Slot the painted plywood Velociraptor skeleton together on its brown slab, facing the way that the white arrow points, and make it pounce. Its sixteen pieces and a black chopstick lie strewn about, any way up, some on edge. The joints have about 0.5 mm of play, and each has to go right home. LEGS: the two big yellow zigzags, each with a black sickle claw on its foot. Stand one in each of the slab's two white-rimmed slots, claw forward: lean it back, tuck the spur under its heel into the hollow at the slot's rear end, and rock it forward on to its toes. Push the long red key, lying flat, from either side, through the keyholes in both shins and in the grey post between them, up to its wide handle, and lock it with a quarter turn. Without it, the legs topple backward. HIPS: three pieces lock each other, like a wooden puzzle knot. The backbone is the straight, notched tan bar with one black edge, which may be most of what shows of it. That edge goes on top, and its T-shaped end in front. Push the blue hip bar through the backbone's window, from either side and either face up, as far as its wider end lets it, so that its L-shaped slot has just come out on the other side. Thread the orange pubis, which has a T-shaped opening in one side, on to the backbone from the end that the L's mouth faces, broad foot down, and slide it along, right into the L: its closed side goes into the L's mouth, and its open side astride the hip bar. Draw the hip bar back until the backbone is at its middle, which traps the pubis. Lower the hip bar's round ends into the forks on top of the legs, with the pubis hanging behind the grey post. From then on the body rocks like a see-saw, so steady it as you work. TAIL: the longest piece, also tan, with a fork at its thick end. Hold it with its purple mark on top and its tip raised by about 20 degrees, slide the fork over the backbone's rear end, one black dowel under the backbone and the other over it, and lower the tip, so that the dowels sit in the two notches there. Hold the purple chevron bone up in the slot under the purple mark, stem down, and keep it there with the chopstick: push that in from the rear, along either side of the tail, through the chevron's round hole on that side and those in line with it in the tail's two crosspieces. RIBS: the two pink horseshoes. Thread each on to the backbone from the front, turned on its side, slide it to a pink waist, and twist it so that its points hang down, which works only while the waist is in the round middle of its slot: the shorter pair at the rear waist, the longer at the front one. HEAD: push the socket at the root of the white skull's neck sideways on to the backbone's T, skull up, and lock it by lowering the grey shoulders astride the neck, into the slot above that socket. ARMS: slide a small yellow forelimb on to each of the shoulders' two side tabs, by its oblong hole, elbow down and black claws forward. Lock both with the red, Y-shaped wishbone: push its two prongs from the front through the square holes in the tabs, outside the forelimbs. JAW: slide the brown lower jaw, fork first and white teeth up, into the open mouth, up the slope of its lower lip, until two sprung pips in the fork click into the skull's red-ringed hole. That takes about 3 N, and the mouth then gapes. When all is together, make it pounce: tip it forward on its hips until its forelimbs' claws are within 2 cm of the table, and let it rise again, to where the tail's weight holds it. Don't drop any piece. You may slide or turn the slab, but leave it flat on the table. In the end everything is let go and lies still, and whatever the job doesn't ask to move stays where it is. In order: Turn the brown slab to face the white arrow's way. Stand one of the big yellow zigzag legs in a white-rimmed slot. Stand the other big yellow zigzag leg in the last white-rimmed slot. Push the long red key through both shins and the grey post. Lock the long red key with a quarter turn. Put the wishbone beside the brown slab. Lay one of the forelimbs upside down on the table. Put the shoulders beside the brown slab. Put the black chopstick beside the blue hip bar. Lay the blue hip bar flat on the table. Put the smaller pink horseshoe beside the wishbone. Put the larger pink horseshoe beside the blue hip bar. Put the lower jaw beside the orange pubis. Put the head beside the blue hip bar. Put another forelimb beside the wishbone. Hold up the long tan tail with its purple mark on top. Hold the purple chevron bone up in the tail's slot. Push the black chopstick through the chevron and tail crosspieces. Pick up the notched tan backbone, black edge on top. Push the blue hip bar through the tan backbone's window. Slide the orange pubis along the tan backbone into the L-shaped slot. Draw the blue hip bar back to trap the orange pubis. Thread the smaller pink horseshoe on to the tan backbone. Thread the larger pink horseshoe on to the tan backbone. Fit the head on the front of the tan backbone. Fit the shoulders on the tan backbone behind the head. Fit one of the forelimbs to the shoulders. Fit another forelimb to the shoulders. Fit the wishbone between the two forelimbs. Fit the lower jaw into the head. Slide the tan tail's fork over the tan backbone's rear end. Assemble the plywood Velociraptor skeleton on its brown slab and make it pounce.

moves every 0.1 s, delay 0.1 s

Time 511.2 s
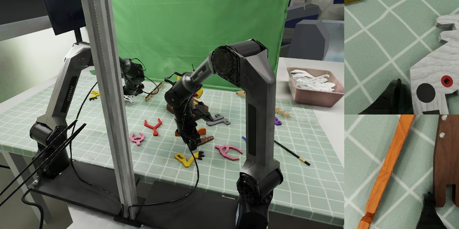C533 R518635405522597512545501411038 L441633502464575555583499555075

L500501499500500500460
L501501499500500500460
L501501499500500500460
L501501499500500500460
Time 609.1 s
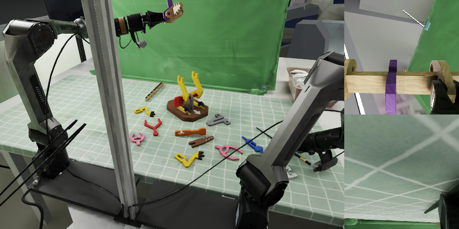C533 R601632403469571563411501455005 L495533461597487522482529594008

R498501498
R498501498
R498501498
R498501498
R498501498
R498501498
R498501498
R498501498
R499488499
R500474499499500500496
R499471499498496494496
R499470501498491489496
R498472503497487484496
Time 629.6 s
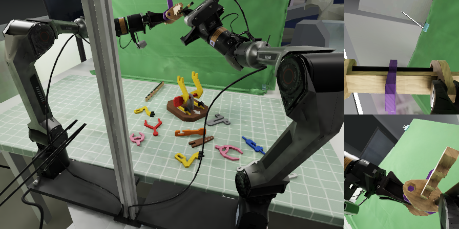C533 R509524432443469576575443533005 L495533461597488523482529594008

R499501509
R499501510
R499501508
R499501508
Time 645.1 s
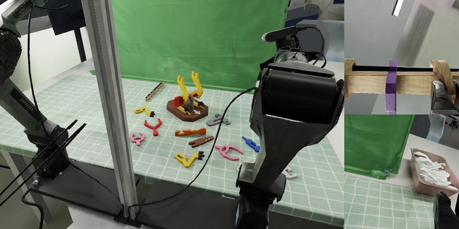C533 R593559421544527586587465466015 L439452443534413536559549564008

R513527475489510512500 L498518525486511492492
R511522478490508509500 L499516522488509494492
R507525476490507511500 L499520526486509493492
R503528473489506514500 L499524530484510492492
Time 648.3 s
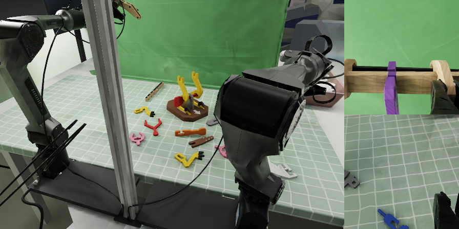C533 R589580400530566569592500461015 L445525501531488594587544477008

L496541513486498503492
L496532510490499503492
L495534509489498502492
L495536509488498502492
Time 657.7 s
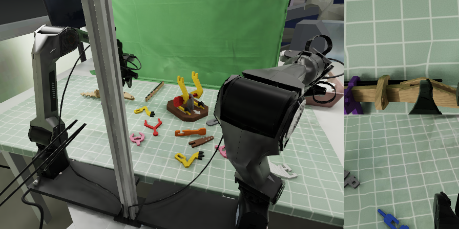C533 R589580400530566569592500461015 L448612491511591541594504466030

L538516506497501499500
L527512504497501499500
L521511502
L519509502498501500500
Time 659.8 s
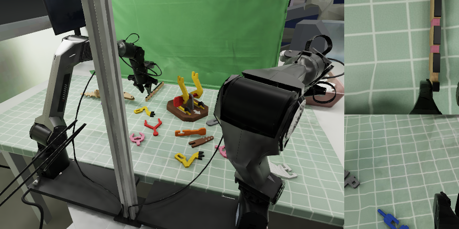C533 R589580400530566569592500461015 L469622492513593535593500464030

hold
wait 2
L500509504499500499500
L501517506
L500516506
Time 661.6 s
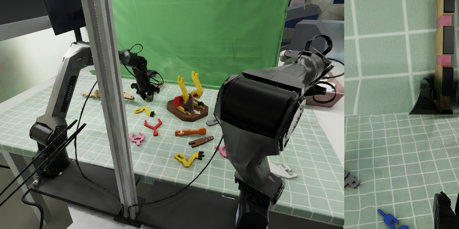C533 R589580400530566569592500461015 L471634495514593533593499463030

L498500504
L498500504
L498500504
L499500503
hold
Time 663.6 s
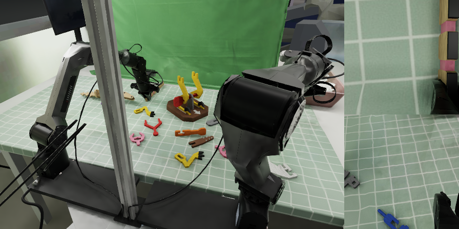C533 R589579400529566569592500461021 L471633496515593534593498464008

R466470536515496514513 L510461491502504497492
R462468538516497517500 L521449486505508494492
R465472533513498517500 L529446483507511492492
R469476528511498516500 L531452478507511492492
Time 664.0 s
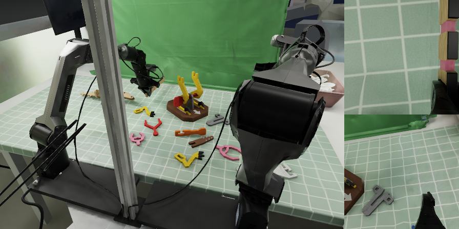C533 R577570411517557580593517468039 L473624494518592534592497460008

R472480524509498515500 L528458477506511493492
R472481521508497514500 L526461476506511493492
R472481520507497514500 L526459477506511492492
R471481519507497514500 L525458477507510491492
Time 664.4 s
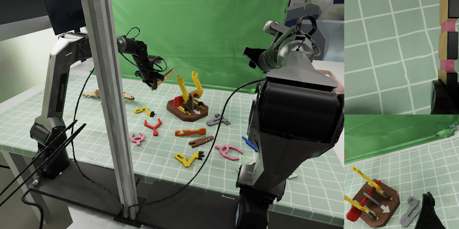C533 R567562418506550586590534474039 L481612486528589536586493450008

R470481517506497515500 L525457477507510491492
R470482516506497515500 L525458475507511490492
R470482515505497515500 L524459475507511490492
R470482513505496515500 L525460473507511490492
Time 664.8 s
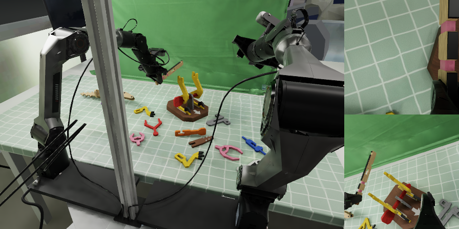C533 R556556423494545589585549481039 L488602479538585536580489440008

R469481512504496515500 L525461472507510490492
R469482511504496515500 L526462471507510490492
R469482509503496516500 L526464469506510489492
R469482508503496516500 L526465468505511488492
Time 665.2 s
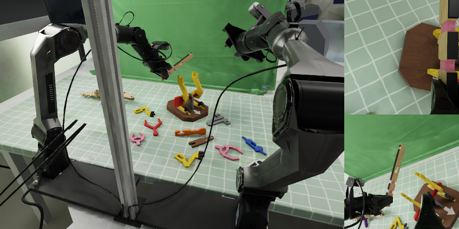C533 R545550425483539591577562488039 L495592470549580535571486431008

R469483507502495515500 L526466468504510488492
R480489506501497511500 L527466468504510488492
R491496506501499506500 L527467467503510488492
R498500505 L526468466503510488492
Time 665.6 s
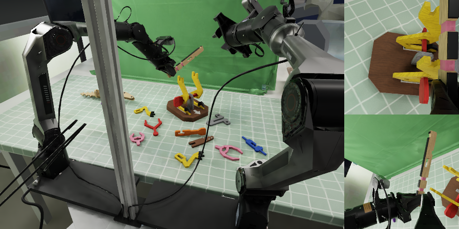C533 R536544426473533590569572494039 L503584459561573530562481424008

R500501505 L525468465503510487492
R501503505 L524467465503509487492
R501503505 L523467465502509487492
R501503504 L521467464502509487492
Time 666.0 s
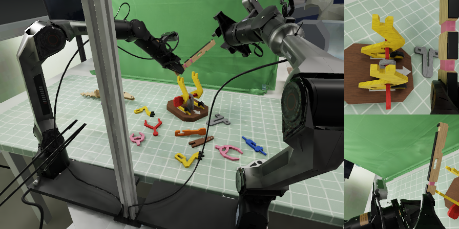C533 R536544427473532591567574494039 L510577448571566524550475417008

R500502502 L519466463502509486492
L517467466502508487492
L512473475502505490492
L509476479501504491492
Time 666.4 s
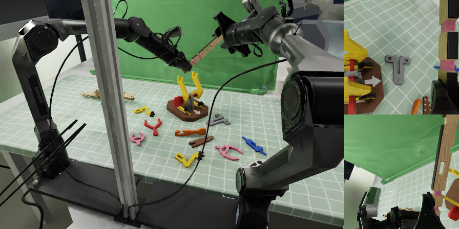C533 R536544428473532591567574494039 L516570437580558516539470413008

L507478482501504492492
L506478482501504492492
L505479484502503492492
L504481486502502493492
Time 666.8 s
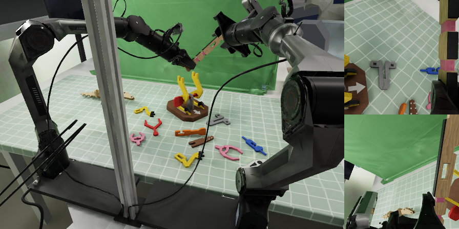C533 R536544428473532591567574494039 L518566431584553512533468411008

L504483489502502494492
L503484490501501494492
L503484491501501494492
L502483491501501494492
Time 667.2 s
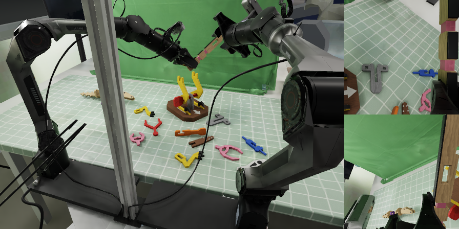C533 R536544428473532591567574494039 L520564428586551510530467411008

L502484491501501495492
L501486494502501496492
L501488496502500496492
L500488498502500496492
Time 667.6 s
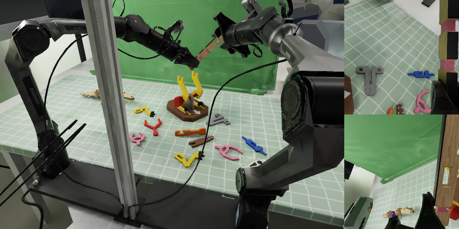C533 R536545428473532591567574494039 L520563426587549509528466410008

L500488498501500496492
L500489498501500497492
L499489499501500497492
L499491499501499497492
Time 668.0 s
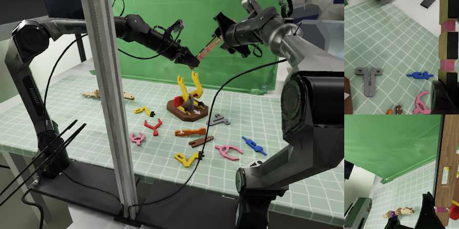C533 R536545428473532591567574494039 L521562426587548509528466410008

L500493499
L500496500
hold
hold
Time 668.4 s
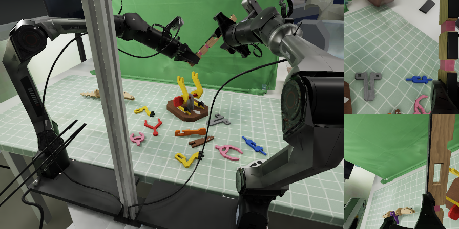C533 R536545428473532591567574494039 L520560426588546510527466410008

hold
R498502508
R495503514
R495503515
R496500513
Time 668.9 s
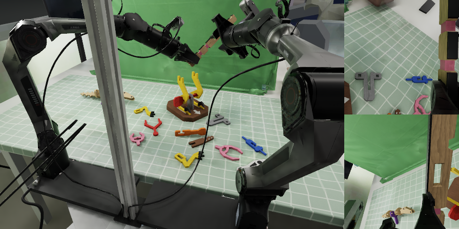C533 R535547430472534590567574493039 L520560426588546510527466410008

R497497511
R498495507
R499495507
R499495507
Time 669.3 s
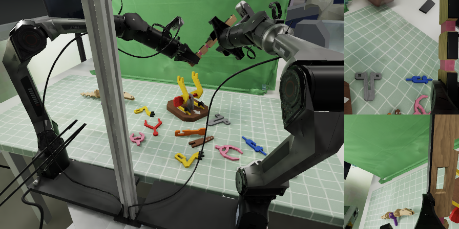C533 R534548433473534590567574492039 L520560426588546510527466410008

R498495508
R498495508
R498495508
R498495508
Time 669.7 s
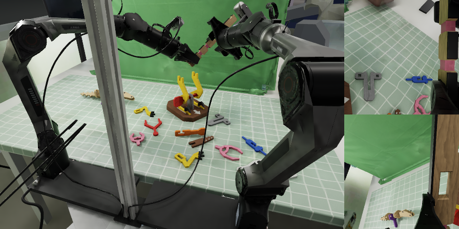C533 R533549436473534590567574492039 L520560426588546510527466410008

R499494506
R499493503
R500493501
R500492501
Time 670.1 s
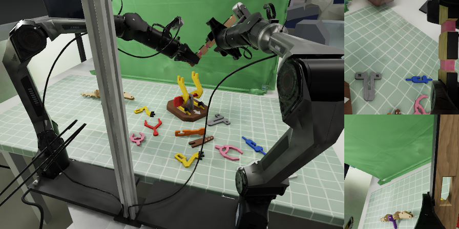C533 R533550437473534590567574492039 L520560426588546510527466410008

R500493501
R499493500
R500494500
R500496500
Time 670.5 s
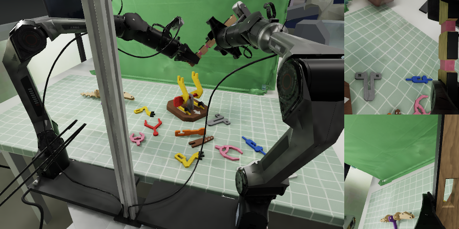C533 R533549437473533590567573493039 L520560426588546510527466410008

R500497500
hold
hold
hold
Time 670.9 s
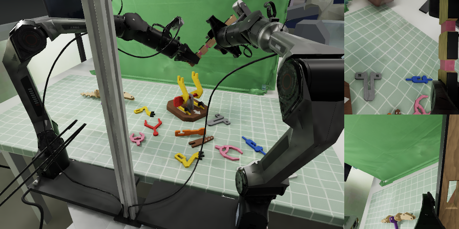C533 R533548438473533591567574494039 L520560426588546510527466410008

hold
R499500500499499501500
R499500501
hold
R500503501
R500504500
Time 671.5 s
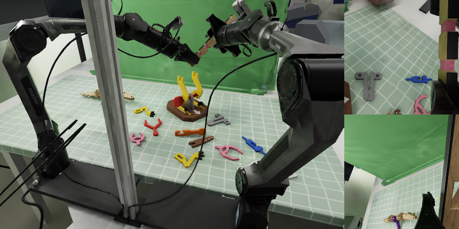C533 R532547438472532590567574494039 L520560426588546510527466410008

R501503500
hold
hold
hold
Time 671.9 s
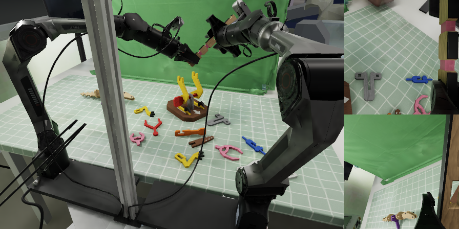C533 R532548438472533590567574494039 L520560426588546510527466410008

R500501500500500500461
R500501500500500500461
R500501500500500500476
R500501500500500500477
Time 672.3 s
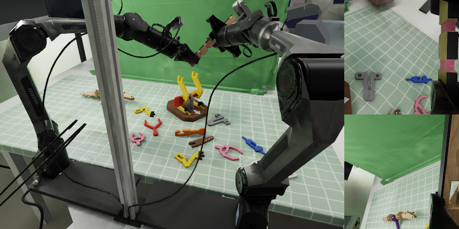C533 R532548438472533590567574494024 L520560426588546510527466410008

R500500500500500500477
R500500500500500500477
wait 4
L500501500500501500514
L500501500500501500514
L500501500500500500511
hold
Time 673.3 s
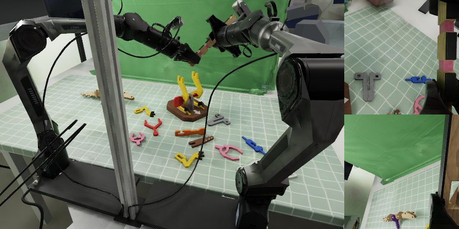C533 R532548438472533590567574494024 L521559425589545509527466410020

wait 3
L493497499
L487494499
L484491498
L487493499
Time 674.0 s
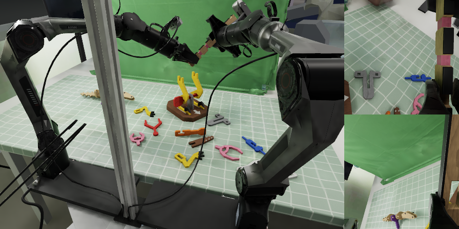C533 R532548438472533590567574494024 L519559425589545509527466410020

L489494499
L490496499
L490496499
L490496499
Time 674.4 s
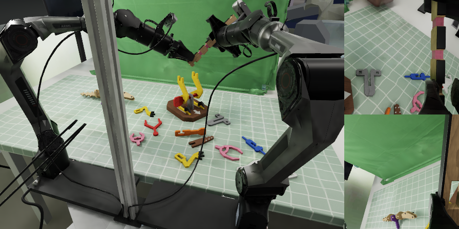C533 R532548438472533590567574494024 L515557424589545509527466410020

L491496499
L491496499
L493497499
L495498499
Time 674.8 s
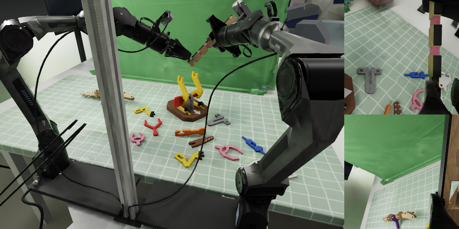C533 R532548438472533590567574494024 L513555424589545509527466410020

L497499500
L498500500
L498500501
hold
hold
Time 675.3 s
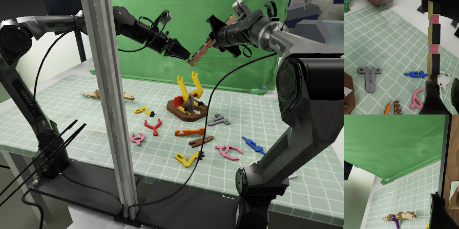C533 R532548438472533590567574494024 L512555424589545509527466410020

hold
hold
hold
R501495497503498493490 L490496497498500500518
R502490493507497486490 L481493495496500500518
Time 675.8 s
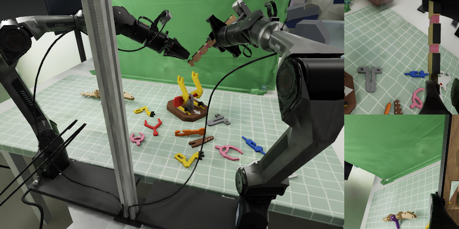C533 R532548438472533590567574494024 L511555424589545509527466410024

R501484489511495480490 L479494494489499498510
R500478486513494477490 L482497495483499496500
R491472481513492484490 L488499495480499495500
R482468477511490491490 L491498495482499494500
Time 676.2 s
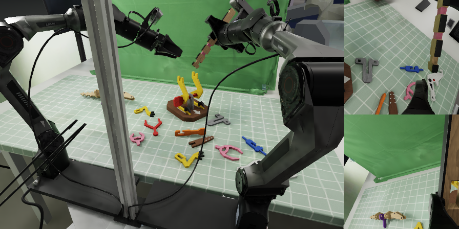C533 R533544435472530591579561504024 L504554423589545506528456415038

R474466474510488496490 L493496495484499494500
R479473480507491499490 L496496496489500495500
R479472478507491501490 L496495497490500495500
R477470475507490502490 L495493497489500494500
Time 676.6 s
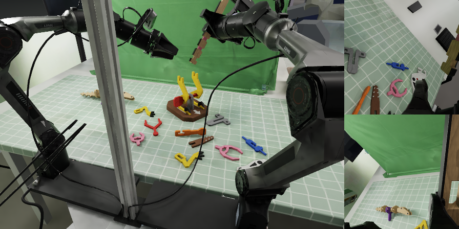C533 R527537429465525590581556516024 L502553423591541501527441424038

R473466470508488503490 L493492497487500493500
R478471475507490502490 L496493497490500494500
R478473473505490506490 L495490497490500493500
R475474470503489509490 L494488497488500491500
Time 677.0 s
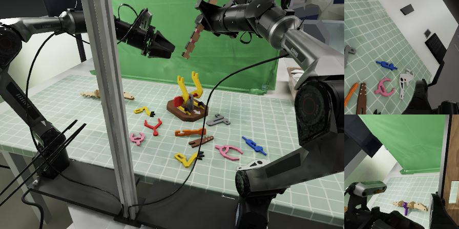C533 R520531423455519587577558527024 L500551423593536497525431431038

R474474469503488511490 L493487497488500491500
R469479469500486512490 L492483497486500489500
R465485470498484512490 L490479498485500487500
R472489476498486509490 L492482498488500489500
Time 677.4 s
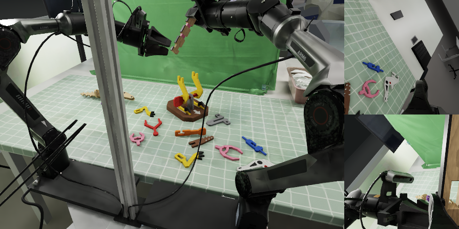C533 R511526415442514581566566536024 L497548423596527495519421442038

R470494477496486509490 L491479497488500488500
R466499476494484509490 L489476496487500487500
R473500480495487507490 L491481497489500489500
R471503479493486507490 L489478493488500488500
